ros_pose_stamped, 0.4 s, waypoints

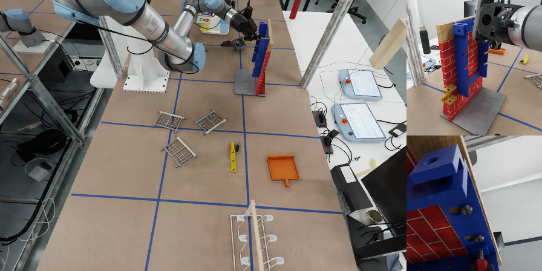R 637 -42 333, 73 -67 -15, -4 -26 96, 16. L 498 282 276, 41 -76 -50, -88 -47 0, 21. Camera 403 -1124 972, -2 58 -82, 100 6 1
right_pose: {position: {x: 0.6368, y: -0.0425, z: 0.3328}, orientation: {x: 0.725, y: 0.227, z: 0.326, w: 0.563}}
right_gripper: {position: 0.0162}
left_pose: {position: {x: 0.4981, y: 0.2818, z: 0.2760}, orientation: {x: 0.744, y: -0.444, z: 0.428, w: 0.258}}
left_gripper: {position: 0.0212}

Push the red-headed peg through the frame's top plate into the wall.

right_pose: {position: {x: 0.6447, y: -0.0430, z: 0.3337}, orientation: {x: 0.725, y: 0.226, z: 0.325, w: 0.564}}
right_gripper: {position: 0.0003}
left_pose: {position: {x: 0.4981, y: 0.2820, z: 0.2760}, orientation: {x: 0.742, y: -0.446, z: 0.429, w: 0.258}}
left_gripper: {position: 0.0206}
